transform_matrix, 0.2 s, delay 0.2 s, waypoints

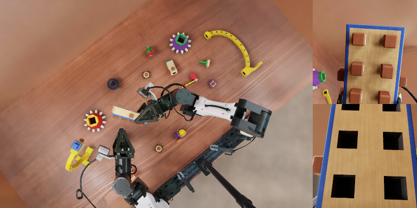R 326 101 299, 14 98 15, 26 11 -96, 63. L 318 171 301, 80 -60 7, -19 -14 97, 91. Camera 253 65 1273, 7 -6 -100, -61 -79 0
right matrix: 0.954 0.261 0.144 0.326 -0.176 0.106 0.979 0.101 0.241 -0.959 0.147 0.299; gripper: 0.063
left matrix: 0.575 -0.187 0.797 0.318 0.786 -0.142 -0.601 0.171 0.226 0.972 0.066 0.301; gripper: 0.091

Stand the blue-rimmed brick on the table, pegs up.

right matrix: 0.976 0.180 0.121 0.319 -0.145 0.127 0.981 0.100 0.161 -0.975 0.150 0.290; gripper: 0.022
left matrix: 0.591 -0.207 0.780 0.317 0.771 -0.140 -0.621 0.168 0.238 0.968 0.076 0.304
